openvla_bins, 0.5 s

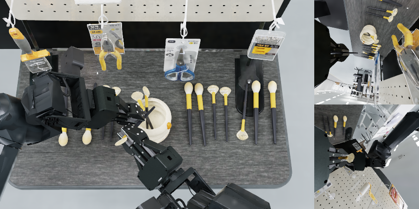R -60 60 910, -67 -71 22, 47 -63 -62, 9. L -46 24 949, 74 17 65, 64 -47 -61, 7. Camera 1143, 0 -39 -92

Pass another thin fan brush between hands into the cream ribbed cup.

128 125 129 123 125 131 0 118 127 123 127 127 128 45
